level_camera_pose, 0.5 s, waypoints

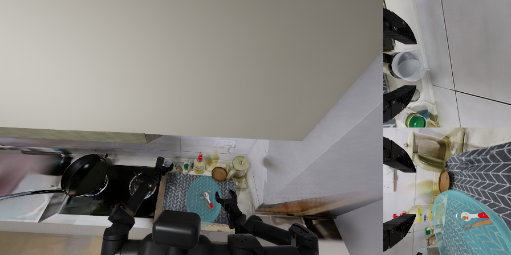R 260 1189 435, -12 57 81, -99 0 -14, 85. L -169 1280 705, 22 58 79, 96 0 -27, 86. Camera 1411, 2 76 65, 100 -3 0
R565797359488557581401500486085 L458820426522558579596500473086

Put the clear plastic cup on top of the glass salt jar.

R565797359488557581401500486086 L450805403522557579596500473086
